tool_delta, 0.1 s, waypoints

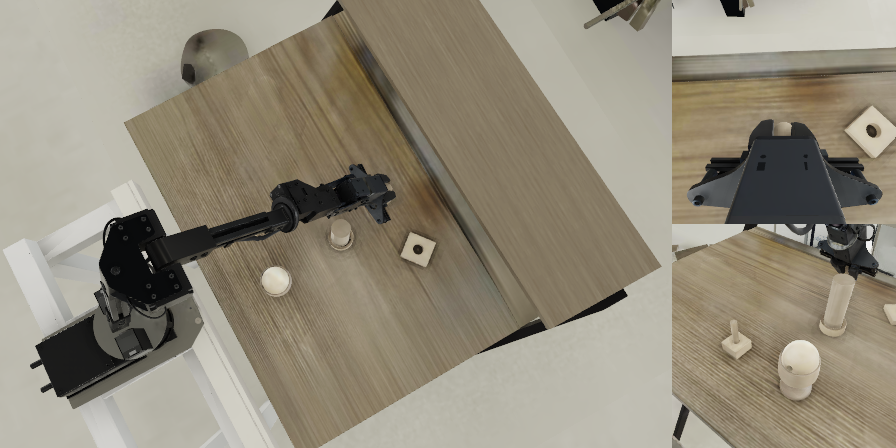R 74 877 212, 54 79 28, 44 1 -90, 19. Camera 930, 0 98 18, 100 0 0

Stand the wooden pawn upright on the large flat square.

R500505493499500500486
